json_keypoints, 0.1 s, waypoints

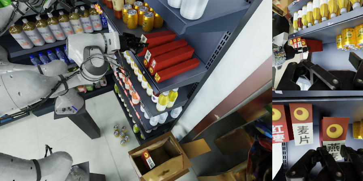R 523 193 90, 92 24 -31, -24 97 3, 35. L 287 423 158, 77 -37 -52, 43 90 -1, 88. Camera 353 -344 545, 13 52 -85, 97 -24 0
{"right": {"points": [412.3, 164.4, 126.5, 529.5, 166.1, 88.7, 516.2, 219.7, 90.4]}, "left": {"points": [194.8, 467.2, 220.3, 310.4, 471.6, 157.5, 264.0, 373.9, 158.3]}}

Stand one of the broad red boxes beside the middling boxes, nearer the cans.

{"right": {"points": [420.2, 162.1, 102.2, 533.4, 177.7, 64.3, 528.9, 197.2, 64.3]}, "left": {"points": [195.0, 467.7, 220.2, 310.7, 471.6, 157.5, 263.9, 374.0, 158.4]}}
